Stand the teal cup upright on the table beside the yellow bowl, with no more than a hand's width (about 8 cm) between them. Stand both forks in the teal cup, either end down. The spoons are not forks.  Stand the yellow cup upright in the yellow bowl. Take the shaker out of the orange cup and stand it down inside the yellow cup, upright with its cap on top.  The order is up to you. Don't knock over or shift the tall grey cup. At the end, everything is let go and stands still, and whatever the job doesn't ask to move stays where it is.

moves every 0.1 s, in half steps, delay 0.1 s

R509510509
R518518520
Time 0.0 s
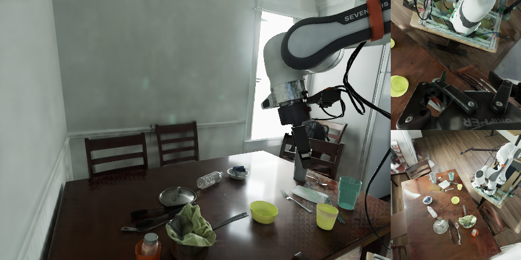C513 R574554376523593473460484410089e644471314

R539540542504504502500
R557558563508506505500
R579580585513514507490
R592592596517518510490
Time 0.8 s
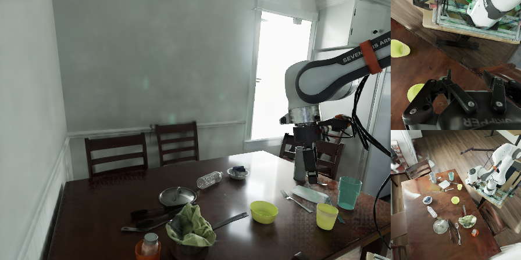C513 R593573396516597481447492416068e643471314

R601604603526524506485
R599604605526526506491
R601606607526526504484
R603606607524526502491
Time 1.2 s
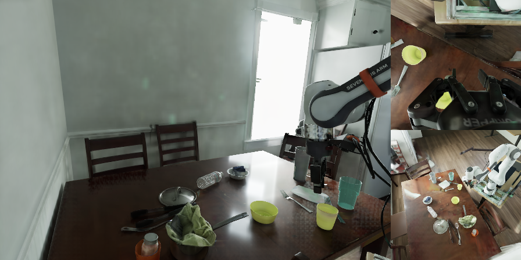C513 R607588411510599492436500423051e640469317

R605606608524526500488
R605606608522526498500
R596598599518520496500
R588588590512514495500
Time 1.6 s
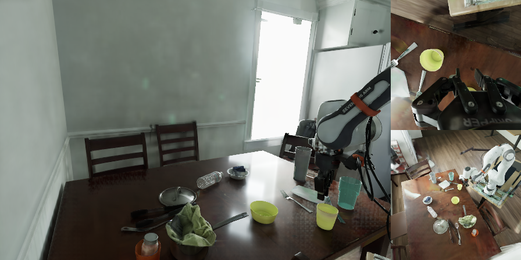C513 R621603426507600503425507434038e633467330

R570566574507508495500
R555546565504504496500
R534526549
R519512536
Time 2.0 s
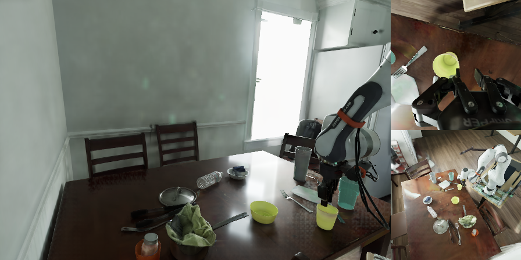C513 R630612433508600506422510439038e626468344

R510502525
R506498519
R503496514
R503496512
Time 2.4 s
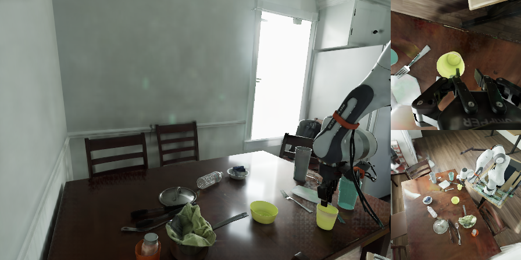C513 R632614436509599506422511439038e624469349

R501498508
hold
hold
hold
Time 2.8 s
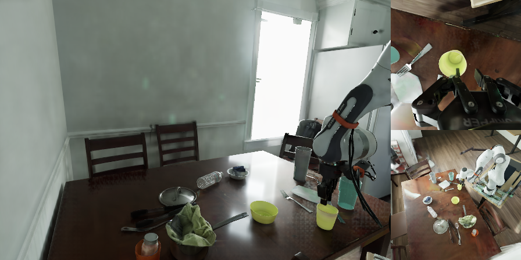C513 R633613437509599507422511438038e624469349

hold
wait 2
R500516498
R500530498
R500554498
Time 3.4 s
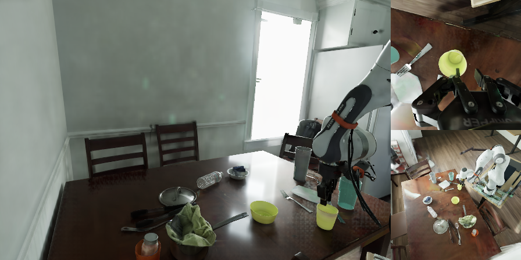C513 R633614438509599507422511438038e624469349

R500572496
R500574496
R500570496
R500560498
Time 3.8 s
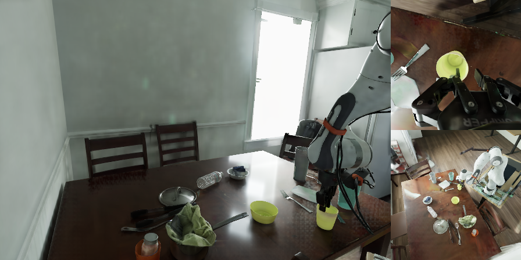C513 R633621438508599508421511439038e619471357

R502550500
R504532502
R504518502
R500508502
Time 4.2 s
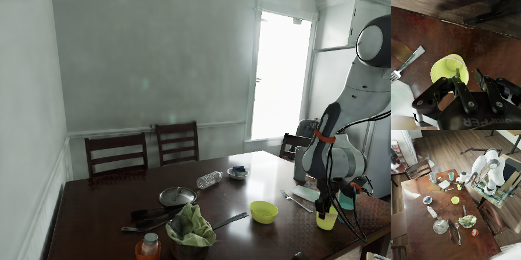C513 R633629438510599507422512439038e614475365

R498502502
R496500502
R496500500
R496500500500500502463
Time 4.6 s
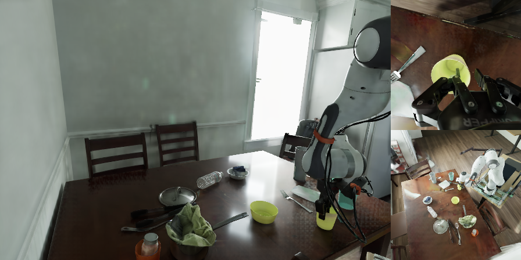C513 R634630438510599507422512438038e614475366

R496500500500500500463
R498500500500500500465
R498500500500500500476
R498500500500500500486
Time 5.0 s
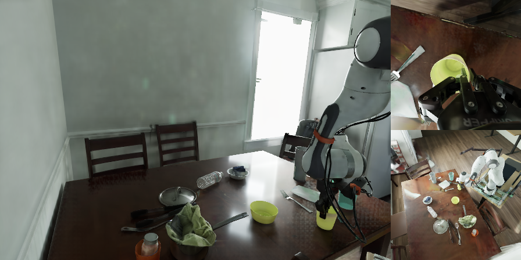C513 R633630438509599507422511438010e614475366

R500500500500500500495
R500498500500500500495
R500498498500500500495
R500498500
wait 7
R496482500
R494466499
R461450507
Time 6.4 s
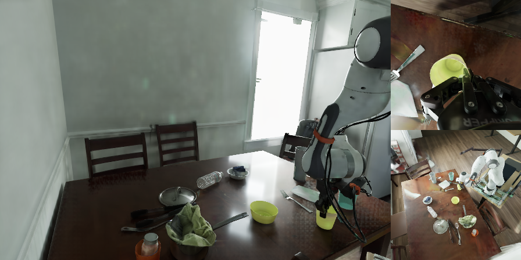C513 R633629438509599507423512438005e614475365

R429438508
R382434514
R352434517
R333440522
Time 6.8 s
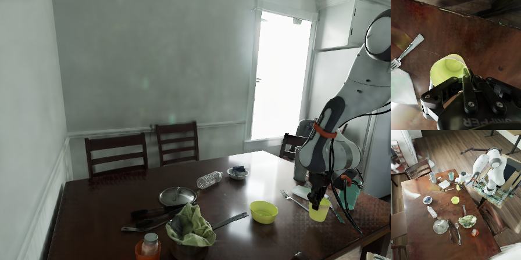C513 R623622442509599509423513438005e615473360

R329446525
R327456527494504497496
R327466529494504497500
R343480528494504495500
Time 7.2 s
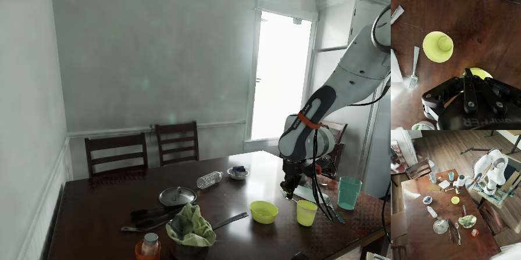C513 R597613446507599509423511438000e611472355

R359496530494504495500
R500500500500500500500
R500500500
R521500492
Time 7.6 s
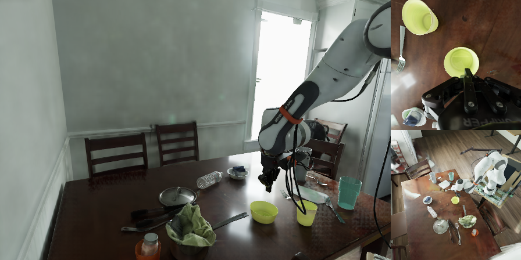C513 R580609450508599510423512437000e606473356

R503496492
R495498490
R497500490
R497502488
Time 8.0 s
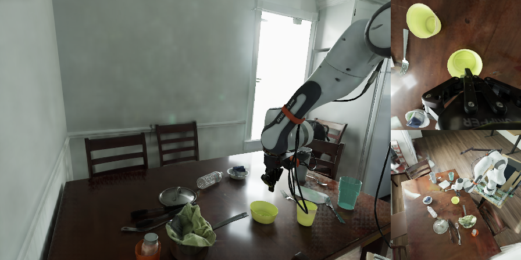C513 R582609450507599510422512438000e607472356

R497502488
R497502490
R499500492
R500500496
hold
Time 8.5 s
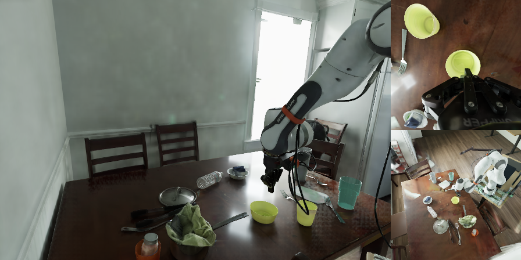C513 R581609449507599509423512437000e607472356

hold
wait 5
R520502496
R541506492
R582510479498500500527
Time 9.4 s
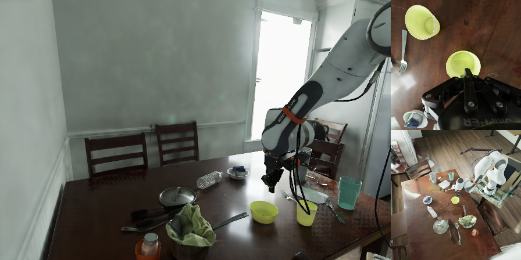C513 R583610449507599509423511437000e608472355

R615514470498500498527
R638514466498500498535
R644514462498498498525
R619508468498498500515
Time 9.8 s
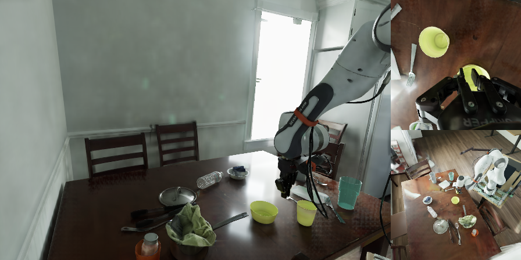C513 R599612445509599507423511438028e612471354

R591504474500498500506
R552500484
R525498494
R508496499
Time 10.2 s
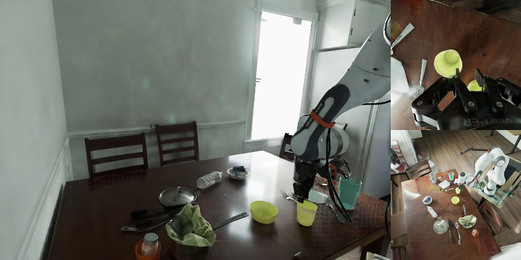C513 R612614441508599506423510437038e617470353

R506496503
R506496505
R506496505
R506496503
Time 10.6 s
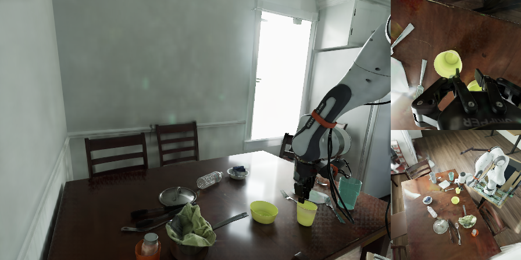C513 R612614441508599506423510437038e618470352

R504498502
hold
hold
hold
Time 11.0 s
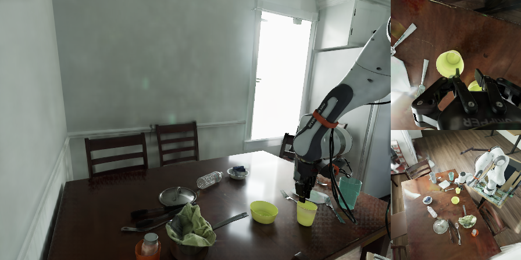C513 R613613441509599507424511436038e618470352

hold
hold
R502516502
R503532506
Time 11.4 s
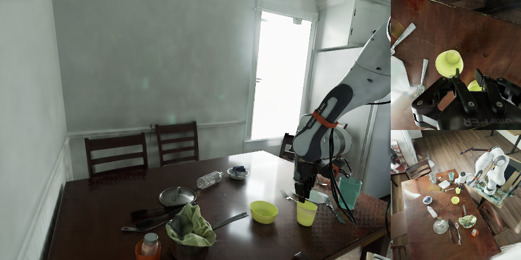C513 R613613441508599507424511436038e618470352

R507556509
R509576513
R511582515
R513580515
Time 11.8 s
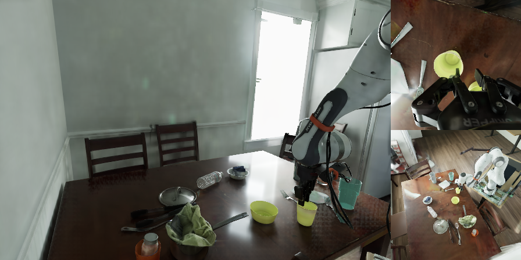C513 R613618441507599508422511438038e615471355

R513570517
R510560519
R508542521
R506528521
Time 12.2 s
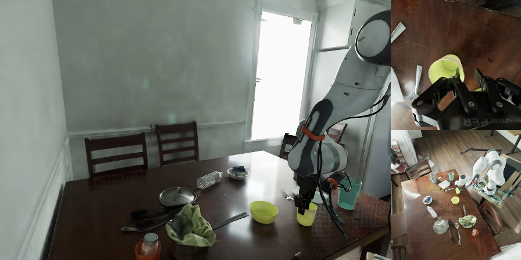C513 R614627441508599507422511438038e610474363

R504518520
R502512518
R503510516
R501510510
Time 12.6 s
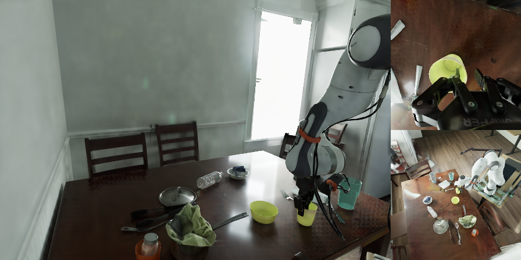C513 R614629442508599508423511437038e609476365

R500506504498500500462
R500504500498500500462
R500500498500500500465
R500496496500500500475
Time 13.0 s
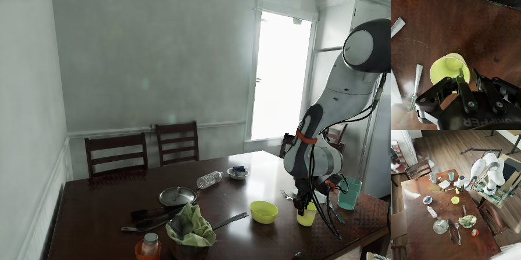C513 R615630444509599507423511437020e607477367

R500496496500500500486
R500496496500500500495
R500496496500500500495
R498496496500500500495
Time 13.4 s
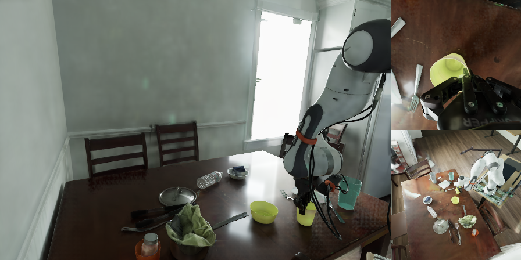C513 R615630444509599507423511437005e607477367

R500496496
R500496496
R500496496
R498496496
R498496496
R498496496
R500496496
R501498494
R500498496
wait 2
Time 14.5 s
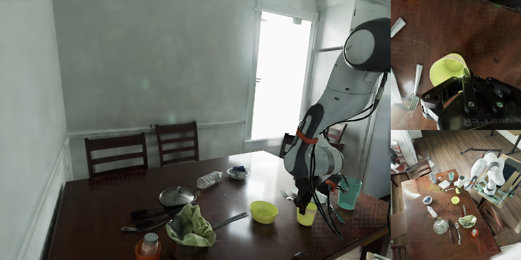C513 R615630443509599507424511436005e608477367

hold
hold
R498482500
R498464500
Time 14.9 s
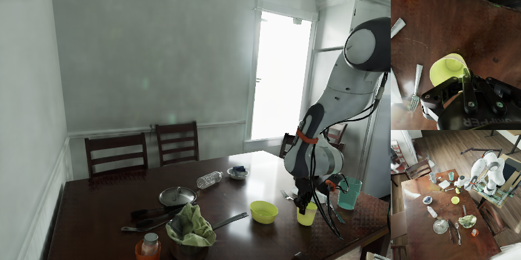C513 R615630443509599507423512437005e608477366

R474438504
R449416508
R404410516
R372410523
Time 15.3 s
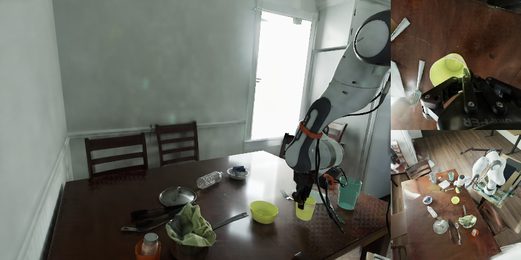C513 R611622444510599507424512437005e610474361

R349428533
R338446538
R348474539
R360496540
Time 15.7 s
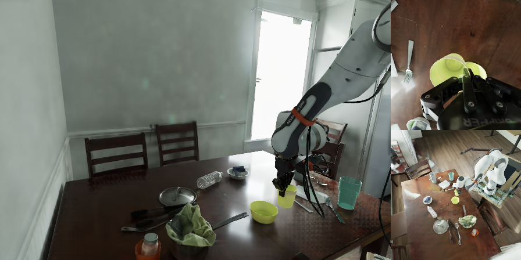C513 R589611446507599508423511437005e610472355

R399522535
R427542532
R458542526
R476534522
